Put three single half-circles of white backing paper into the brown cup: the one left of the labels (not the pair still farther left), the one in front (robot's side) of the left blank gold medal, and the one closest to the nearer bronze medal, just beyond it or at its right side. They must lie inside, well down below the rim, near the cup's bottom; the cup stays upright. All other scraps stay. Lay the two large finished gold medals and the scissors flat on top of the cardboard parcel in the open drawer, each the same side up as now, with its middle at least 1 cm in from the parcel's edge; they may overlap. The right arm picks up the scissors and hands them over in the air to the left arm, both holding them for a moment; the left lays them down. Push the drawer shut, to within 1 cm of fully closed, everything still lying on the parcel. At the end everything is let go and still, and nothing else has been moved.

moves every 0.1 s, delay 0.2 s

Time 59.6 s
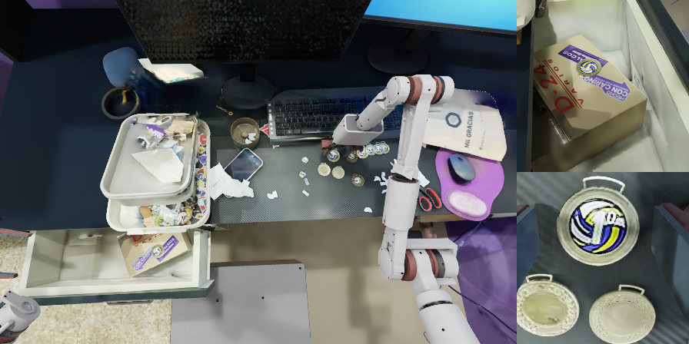C575 R561673310500600500600500495048e576635235 L376647241591539487485500401078e359649197

R500503499
R501502499
R501502500
R500503500
R500503500
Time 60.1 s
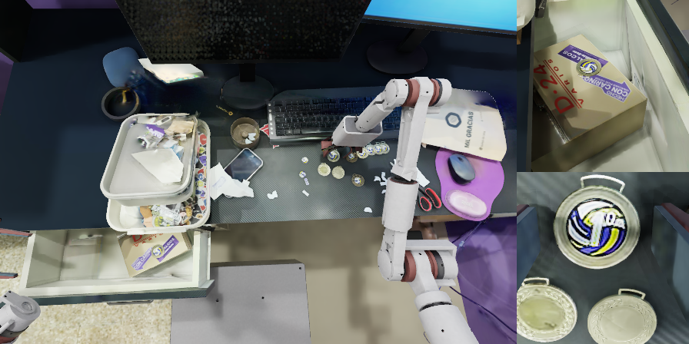C575 R561675310500600500600500495048e576636235 L376647241591539487485500401078e359649197

R500503500
R500502500
R500502499
R500502500
R500503500
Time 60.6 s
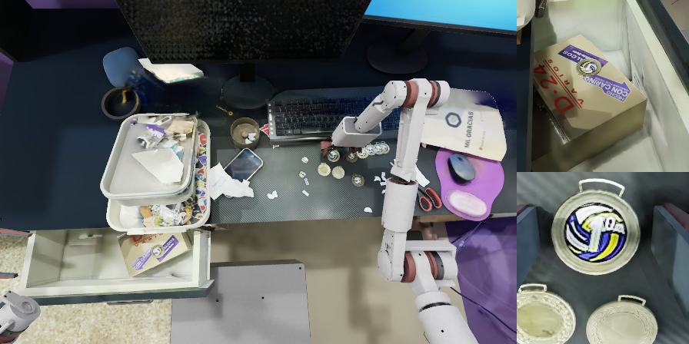C575 R561676309500600500600500495048e576636234 L376647241591539487485500401078e359649197

R500502500
hold
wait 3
R500501500499500500484
R500501499499500500484
R500500500500500500488
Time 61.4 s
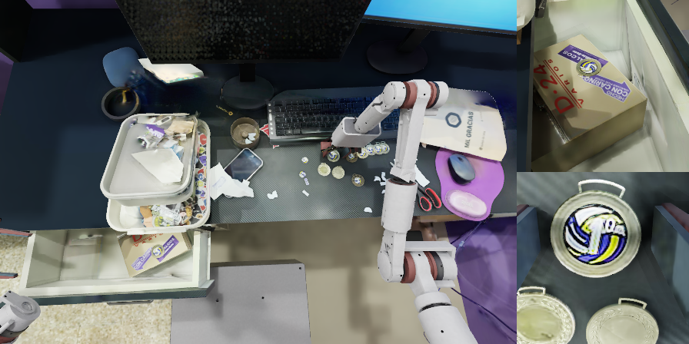C575 R561676310500600500600500495046e576636234 L376647241591539487485500401078e359649197

R500500500500500500495
R499500499500499500495
R500499499500499500495
R500494500500500500509
R500488500
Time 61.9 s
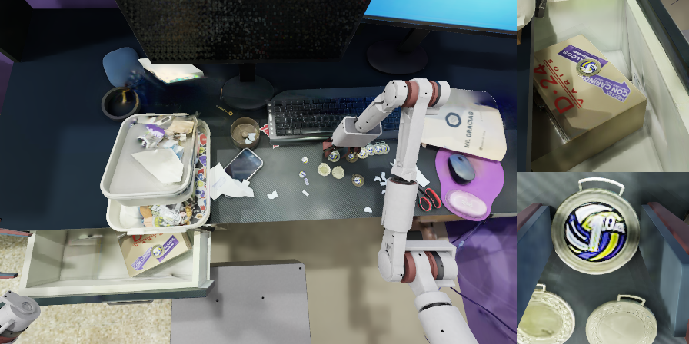C575 R562676309499600500600501495038e576636235 L376647241591539487485500401078e359649197

R500486501
R500486501
R500486501
R500490501
R500496501
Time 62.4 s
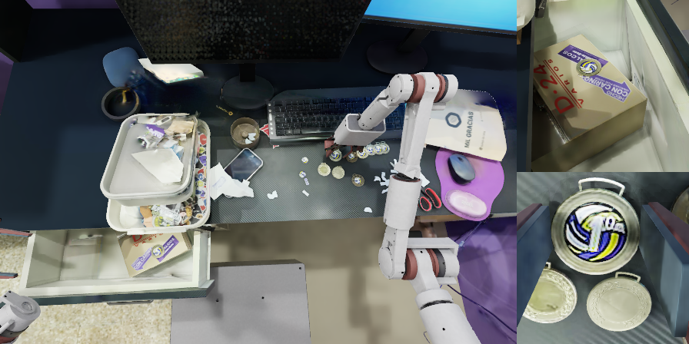C575 R562670309499600499600500495038e576634236 L376647241591539487485500401078e359649197

hold
hold
hold
R493499498501498499500e498501499
R473498494503493498500e491505495
R445496486505487499500e483509490
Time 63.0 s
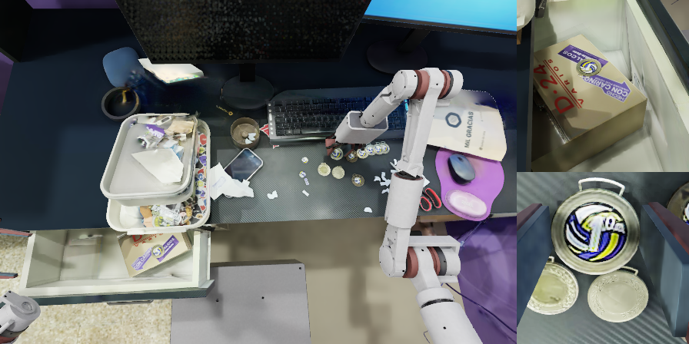C575 R561668309500600500600500495038e574634236 L376647241591539487485500401078e359649197

R420495473507481499500e476513485
R401495457509475500500e472516480
R387495437509470501500e469517476
R384494417508467502500e467515475
R391493400507466504500e467514473
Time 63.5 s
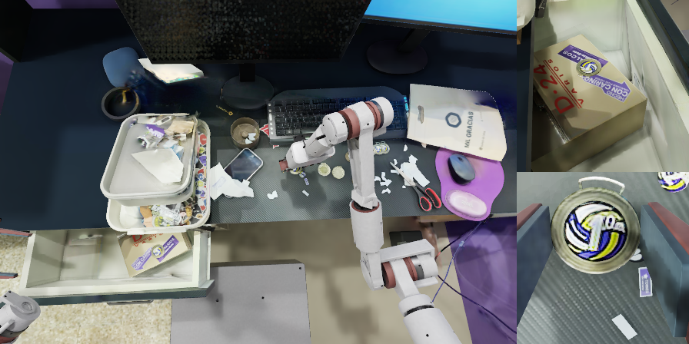C575 R517665290497599514594498533038e564640228 L376647241591539487485500401078e359649197

R405493389506465504500e470512473
R424494387504467504500e473509475
R445494398503472504500e478507478
R465495420502479503500e483505483
R482497451501487502500e490503490
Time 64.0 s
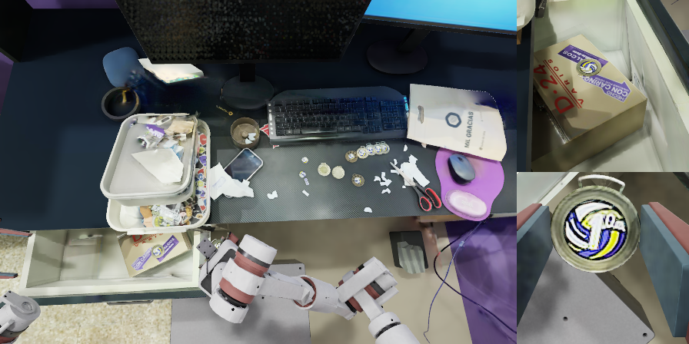C575 R473662234480597516559499581038e550646216 L376647241591539487485500401078e359649197

R494499482500495501500e497501496
R499500497
hold
hold
hold
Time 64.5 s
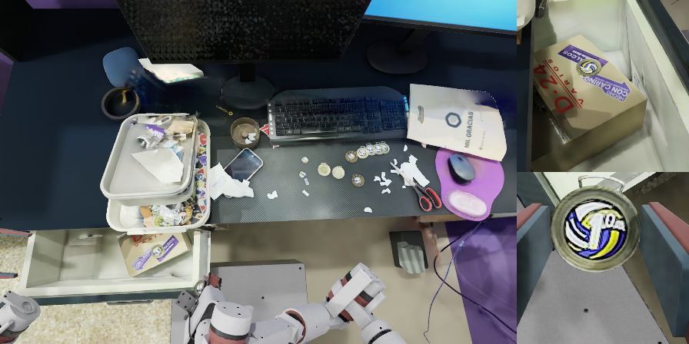C575 R469661221477596514549499587038e546647212 L376647241591539487485500401078e359649197

R497501501e500501499
R487504503500501503500e499502497
R476509507500502505500e500503494
R468514510500502506500e499504492
R459517512500502508500e498505490
R455520515500503509500e498506488
R454523517501503510500e498506486
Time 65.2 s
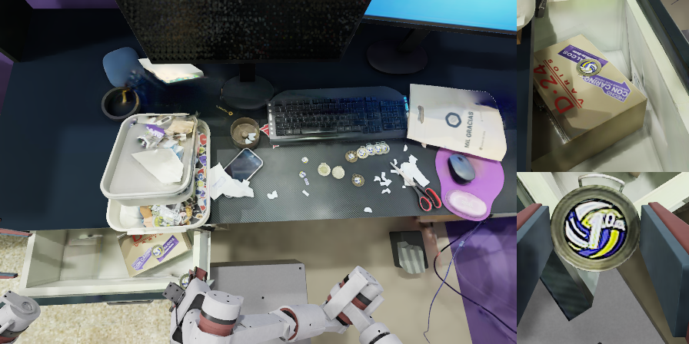C575 R451667227465592516553505585038e546649208 L376647241591539487485500401078e359649197

R455525517502503510500e498507485
R458527517502504509500e497506486
R461525516503503508500e497505487
R466525515503502507500e497504487
R472523512503502507500e498504488
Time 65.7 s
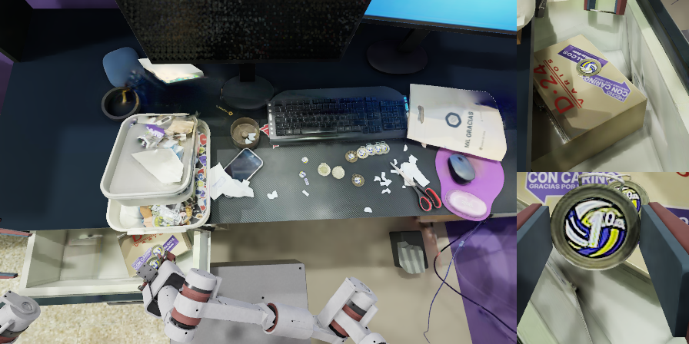C575 R430678235451584522556511582038e545651202 L376647241591539487485500401078e359649197

R478519509503502505500e499504490
R485515506502501503500e499502493
R491508503501500502500e500502496
R497504501e501501498
hold
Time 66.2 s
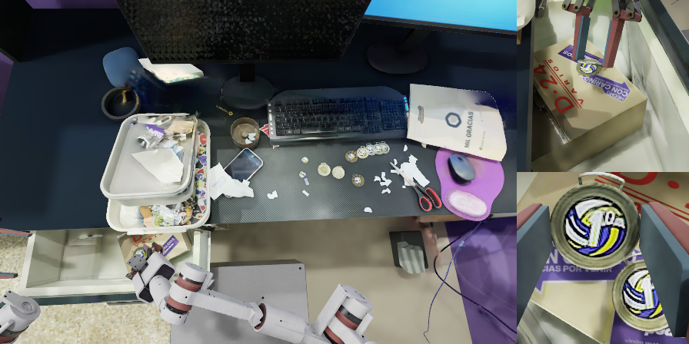C575 R419687240444579527557513581038e544652198 L376647241591539487485500401078e359649197

hold
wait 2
R499502500
R499504501
R499505501
R499505500
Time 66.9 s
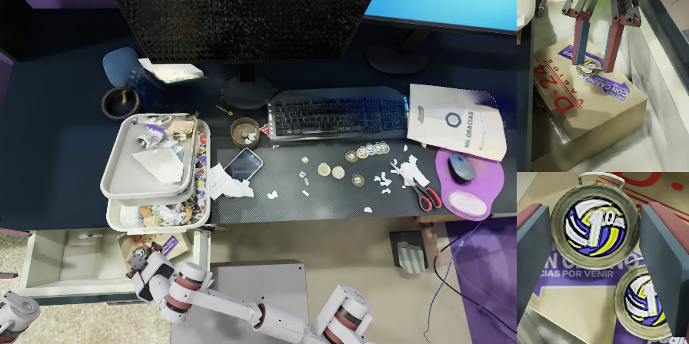C575 R418688240444579527557513581038e544652197 L376647241591539487485500401078e359649197

R499504500
R499504500
R499504501
R499503500
R499502500
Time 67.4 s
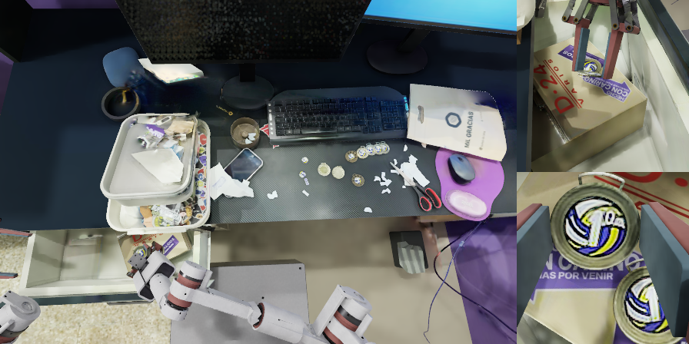C575 R418690240444579527557513581038e544653197 L376647241591539487485500401078e359649197

R499502500
R499503501
R499503500
R499502500
R499502500
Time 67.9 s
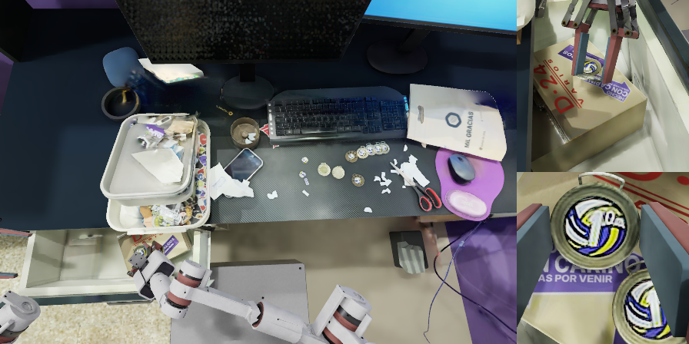C575 R417691240444579527557513581038e544653197 L376647241591539487485500401078e359649197

R499502500
R499502500
R499502501
R499502501
R500502500
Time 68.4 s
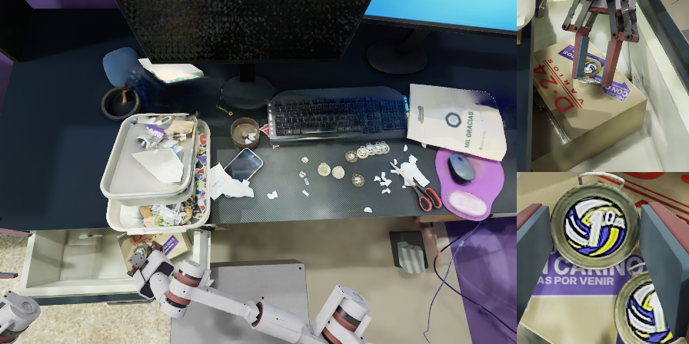C575 R417693241444579527557513581038e543652197 L376647241591539487485500401078e359649197

hold
hold
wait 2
R500500500500500500514
R500500500500500500509
R500500500500500500505
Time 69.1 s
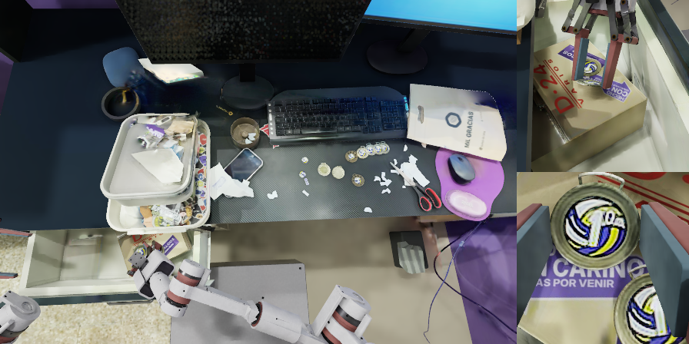C575 R417693241444579527557513581045e543652197 L376647241591539487485500401078e359649197

hold
hold
hold
R502495499
R503489498
R504487498
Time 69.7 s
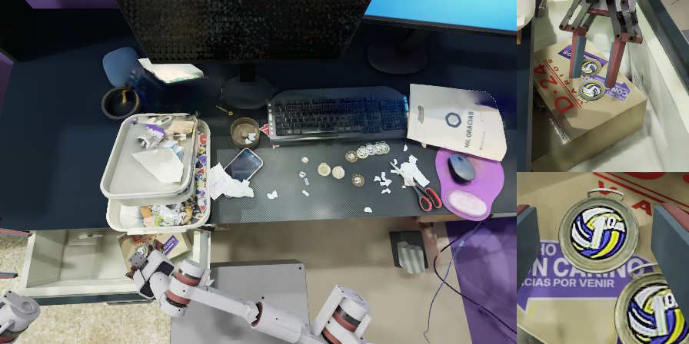C575 R417692240445579526557512581048e543652197 L376647241591539487485500401078e359649197

R504486498
R503490499
R501496500
hold
hold
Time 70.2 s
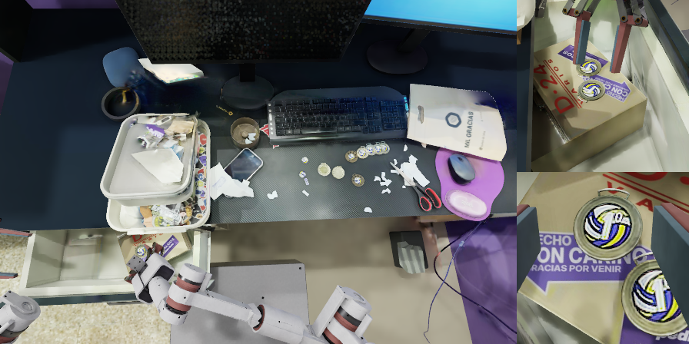C575 R418688239445579526556513582048e544653197 L376647241591539487485500401078e359649197

hold
R505497498498500501500e504502499
R520487492493499502500e512506497
R539473486488496503500e523510495
R556460481486493505500e531512494
R569452478487491507500e537513492
R575452477492489507500e538512490
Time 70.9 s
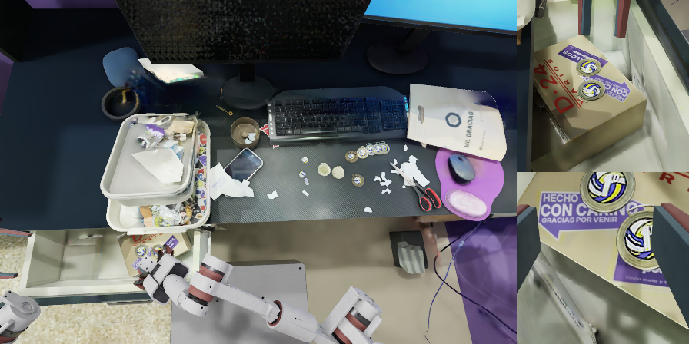C575 R438674232439579506548531582048e554656195 L376647241591539487485500401078e359649197

R575457476496488506500e536510490
R563468479499490504500e529507492
R540483488501494502500e518504495
R515494495e508502497
R503499499
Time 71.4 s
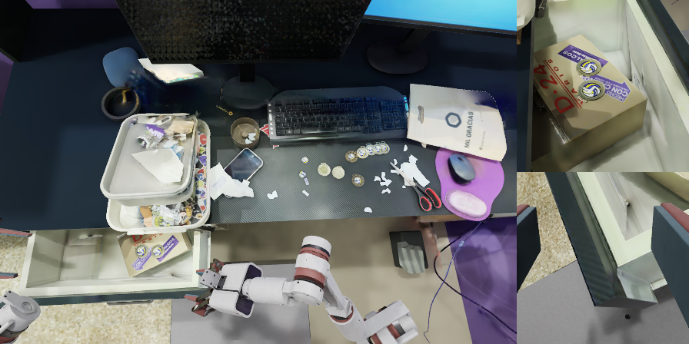C575 R467657222433574491531538587048e567660192 L376647241591539487485500401078e359649197

hold
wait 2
R503501506500501499500e501500501
R514504522502503498500e504500502
R530508543505506497500e510500503
R548513561506508495500e515499506
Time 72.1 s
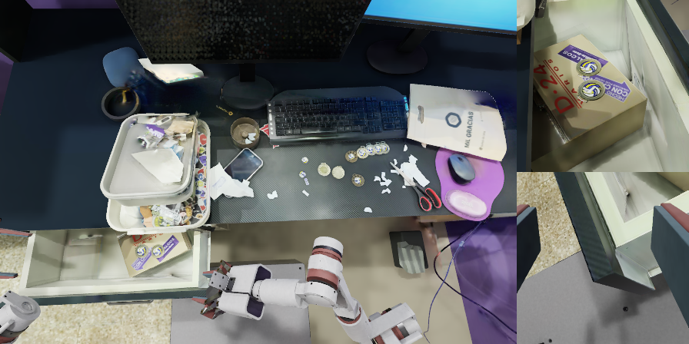C575 R470657225434575493532537587048e570660193 L376647241591539487485500401078e359649197

R566515572507510493500e518498509
R584515579507512491500e522497510
R601515578506512490500e525496512
R615513572505513489500e527495512
R625510562504513489500e529494512
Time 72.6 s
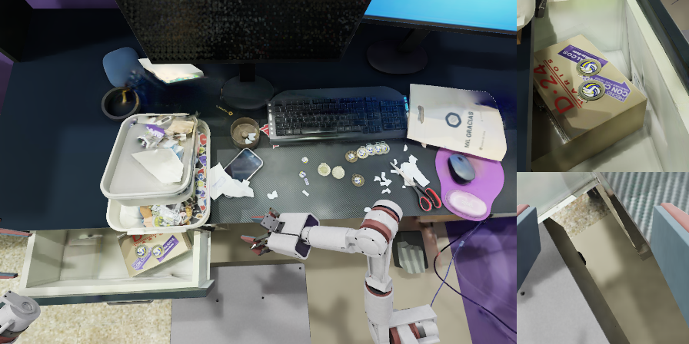C575 R508665264446583514551519584048e579659197 L376647241591539487485500401078e359649197

R631506549503513490500e530493511
R631503533501512491500e531492510
R625500519500511492500e530491509
R615497508500510494500e528491507
R603497497499509496500e527491506
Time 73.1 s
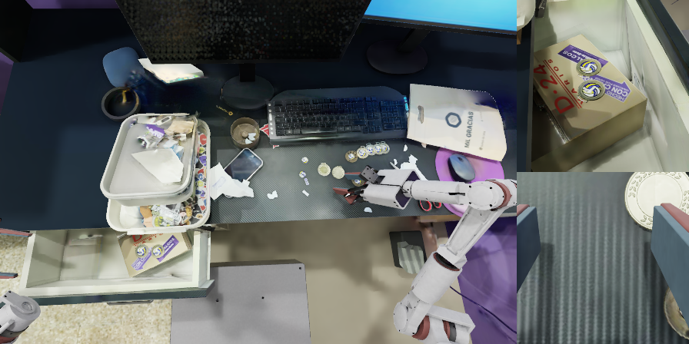C575 R575669288467590527569504572048e594655203 L376647241591539487485500401078e359649197

R587496491499507497500e523492504
R567496490500505498500e518493503
R548497490500504499500e514495502
R527498493e508497501
R510499498e503498501
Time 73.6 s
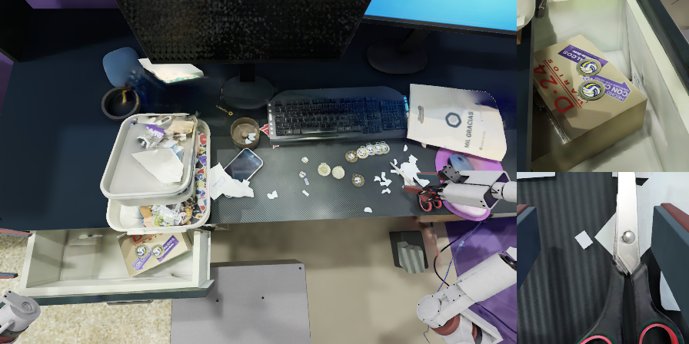C575 R618667285475592530577500564048e605651206 L376647241591539487485500401078e359649197

hold
hold
hold
hold
R500503500500501500486
R501505500500501500486
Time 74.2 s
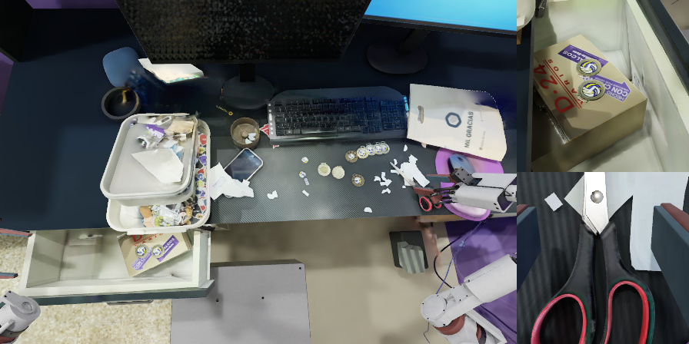C575 R619667285475592530577500563048e606651206 L376647241591539487485500401078e359649197

R501505500500501500491
R500505500
R500505500
R500505500
R500504500500501501500
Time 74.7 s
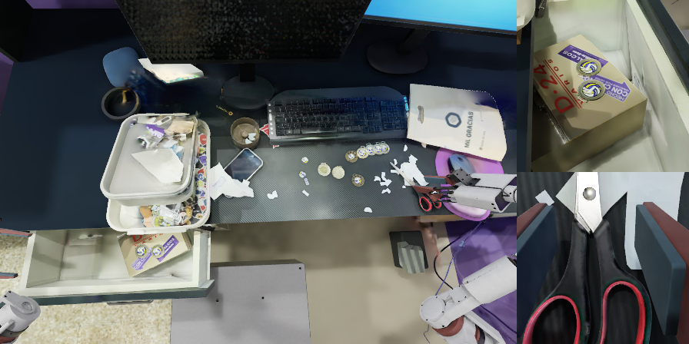C575 R620669285476592530578500562034e605652205 L376647241591539487485500401078e359649197

R500503500
R500503499
R500503499
R500503500
R500503500
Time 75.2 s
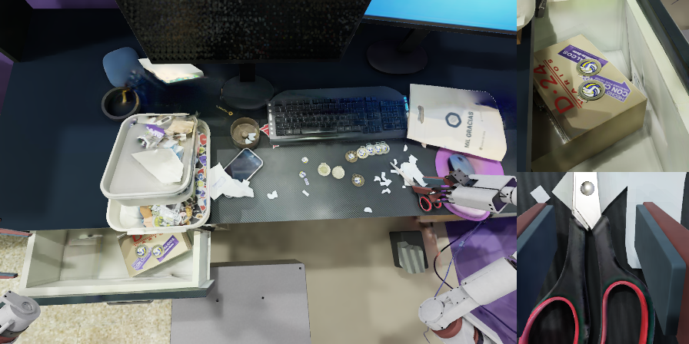C575 R621671285476592531579500562034e605652204 L376647241591539487485500401078e359649197

R500503500
R501502500500501500500
R500502500
R500503500
R500503500
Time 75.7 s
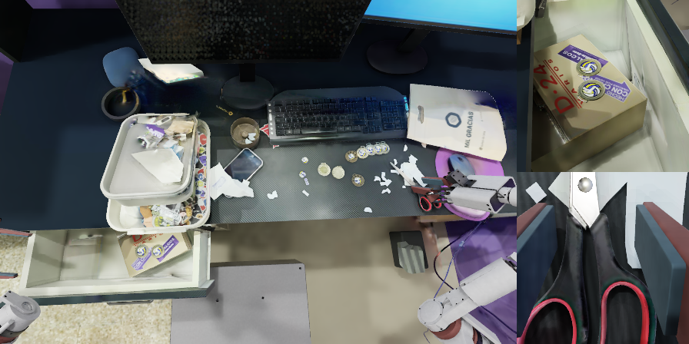C575 R621672285476592531579500561034e605653203 L376647241591539487485500401078e359649197

R500502500
R500502500
hold
hold
hold
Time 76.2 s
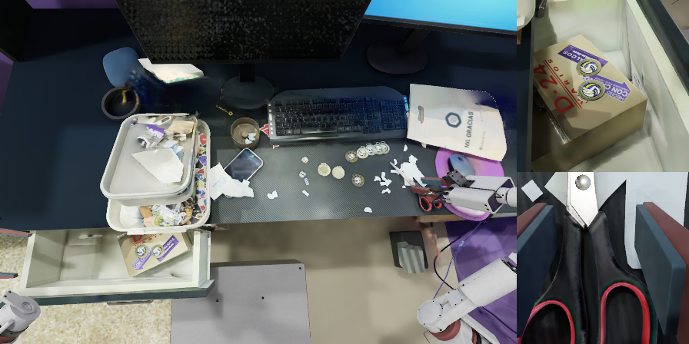C575 R621673285476592531579500561034e604653202 L376647241591539487485500401078e359649197

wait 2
R500501500500501500474
R500501500500501500474
R500500500500500500484
R500500500500500500484
R500500500500500500484
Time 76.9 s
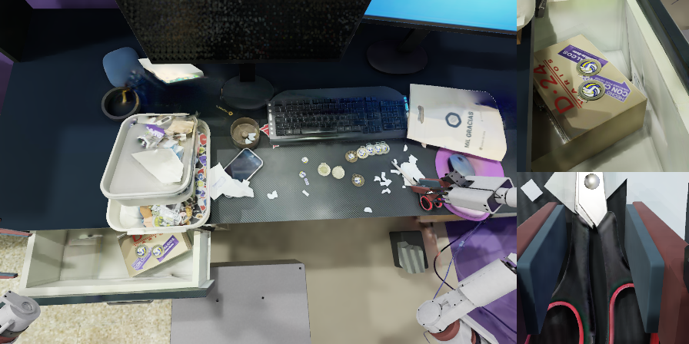C575 R621673285476592531580500561026e604653202 L376647241591539487485500401078e359649197

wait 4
R500494500
R500488500
R500486501
R501485501
R501485501
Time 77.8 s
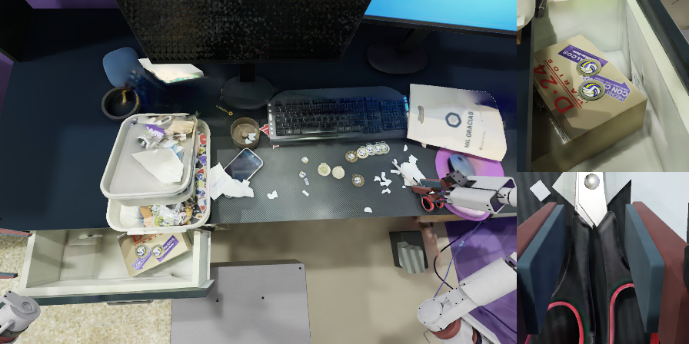C575 R620670285475592530580501561026e605652204 L376647241591539487485500401078e359649197

R500486501
R500488500
R501493500
R500498501
hold
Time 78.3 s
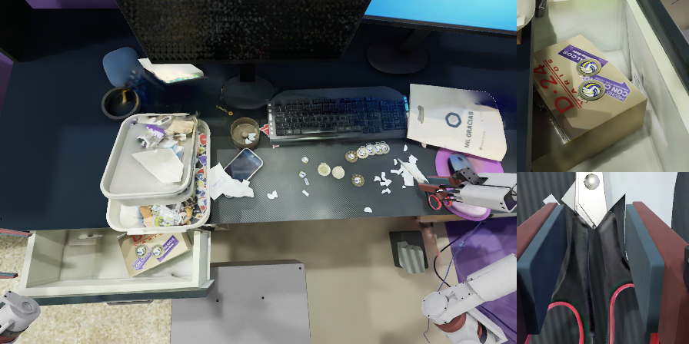C575 R621664285476592530580501560026e606650207 L376647241591539487485500401078e359649197

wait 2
R493501501500499500490e498501500
R473503502499496500490e491503499
R445505503499492501490e482506499
R419506502499489502490e473509497
R397506496498485503490e465510496
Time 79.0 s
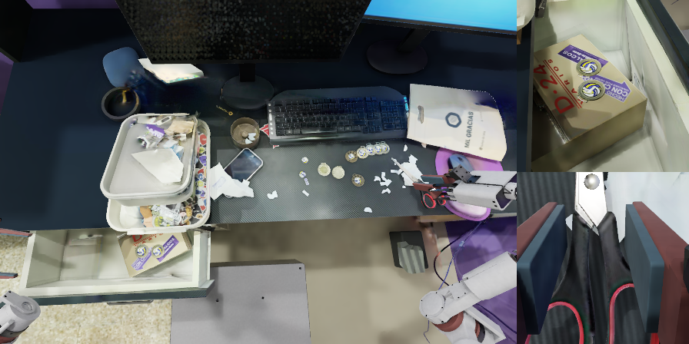C575 R609665286474592529576502565026e602651207 L376647241591539487485500401078e359649197

R381503486498482504490e460510495
R370500474499480505490e457510492
R369496460499479506490e456509489
R370491446499479506490e455507488
R379487437499479506490e457505488
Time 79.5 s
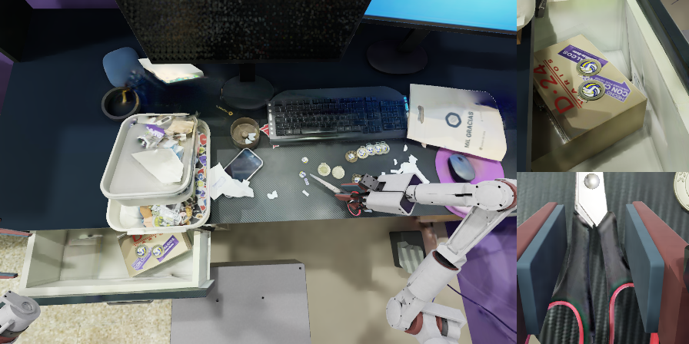C575 R547665274459590515551509585026e583656203 L376647241591539487485500401078e359649197

R396485432499480505490e461502489
R414484432499482505490e466501489
R432483438499484505490e471500490
R452487451499488503490e478499493
R473492470500493502490e487499496
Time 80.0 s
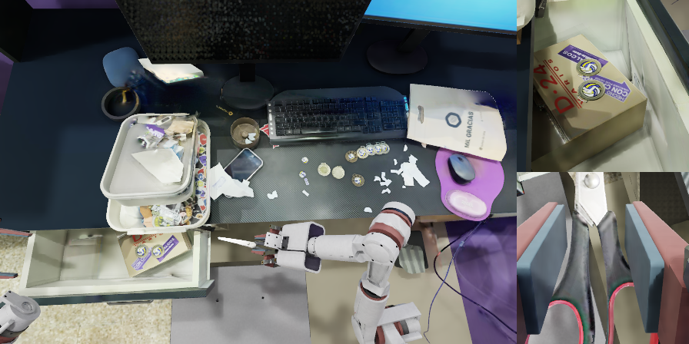C575 R496657239448586496519515597026e565658197 L376647241591539487485500401078e359649197

R491497489e496500498
R498499498
hold
hold
hold
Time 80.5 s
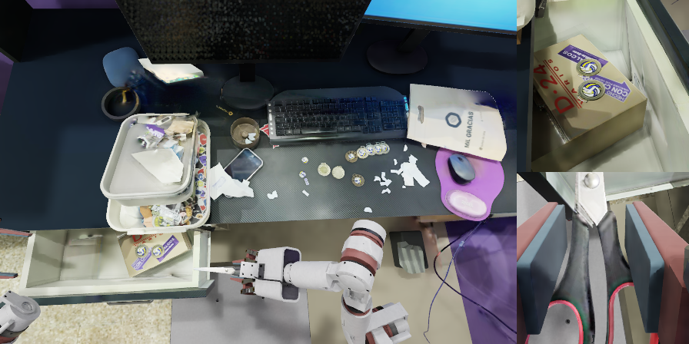C575 R489655231447585493512516598026e559657196 L376647241591539487485500401078e359649197

R493500502500501500490e498499502
R475500506500503500490e492496507
R451501508500505500490e486493511
R431503509501506501490e481490516
R419506507502507501490e478487518
R413511504504508500490e475485520
R413515500506508500490e475483521
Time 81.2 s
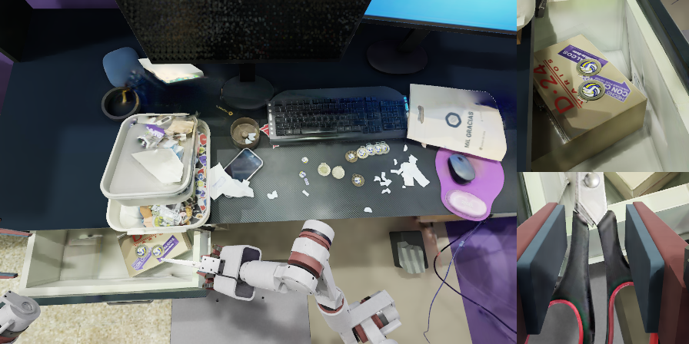C575 R461657235445584500524515596026e552653201 L376647241591539487485500401078e359649197

R420519498507508500490e476482520
R431521498508506501490e478482517
R444519498509505501490e482485514
R460516499508503501490e486487511
R478509498504501501490e493493506
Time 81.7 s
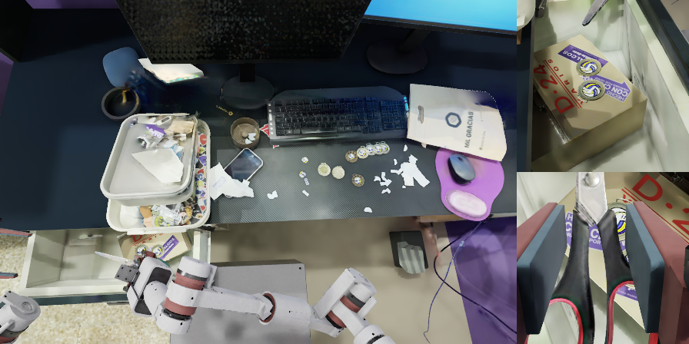C575 R421666235445581519538504592026e542646210 L376647241591539487485500401078e359649197

R493504500e497497502
hold
hold
hold
hold
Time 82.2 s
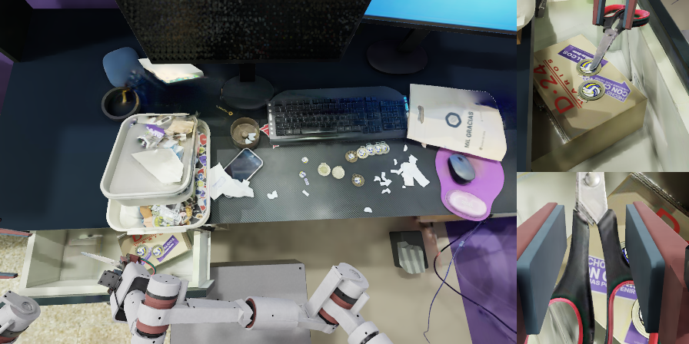C575 R415669234444580523539501592026e539643212 L376647241591539487485500401078e361650197

L506506499499501503500e505502500
L523519497499506510500e517507501
L542530494501512518500e531511501
L552532493504515522500e542513501
L553525493508514520500e545512501
L544514495510511515500e539509500
L528506497507508509500e525505500
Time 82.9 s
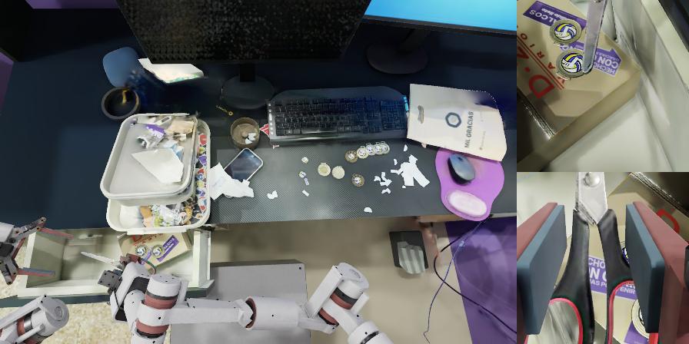C575 R415669234444580523539501592026e539643212 L397661239568569475467498406078e373654198

L512501499503503503500e510502500
L503500500
hold
hold
hold
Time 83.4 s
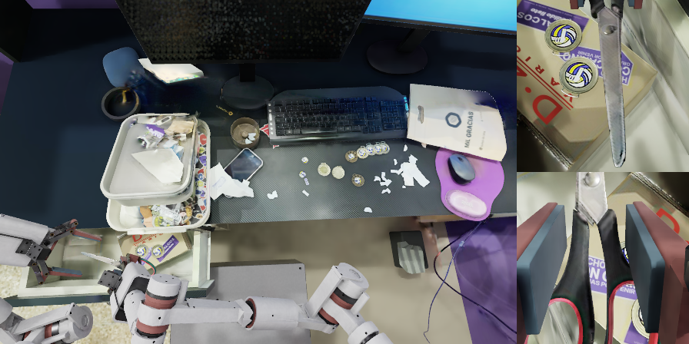C575 R415669234444580523539501592026e539643212 L403662239563573474462500408078e382656198

L502502499500500500460
L503504498500500500460
L504504497500499500460
L504504498500499500478
L503503498500499499494
L503503498
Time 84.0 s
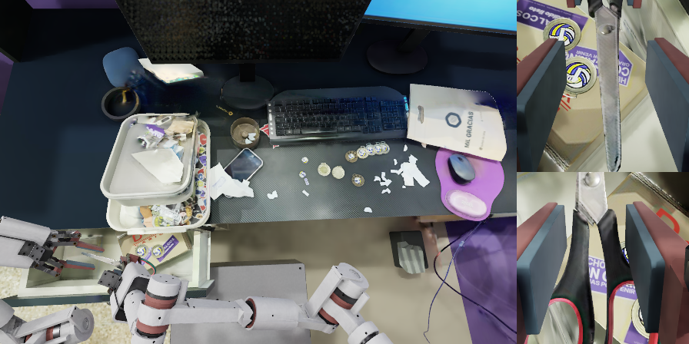C575 R415669234444580523539501592026e539643212 L404664238563574475463500407029e382656196

L503503498
L502502498
L502502499
L502502499
L502502499501499500500
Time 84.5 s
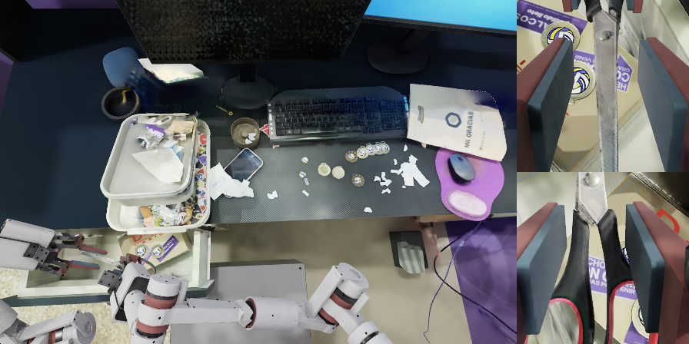C575 R415669234444580523539501592026e539643212 L405665237564573475464500407028e383657194

L502502499
L501502498
L501502499
L502501499
L502501499
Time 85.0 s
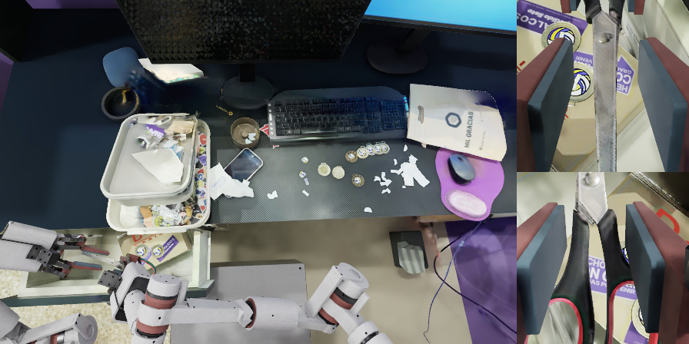C575 R415669234444580523539501592026e539643212 L406666237564573477465501406028e384658193

L501502499
L502502499
L502501499
L502502499500499500500
hold
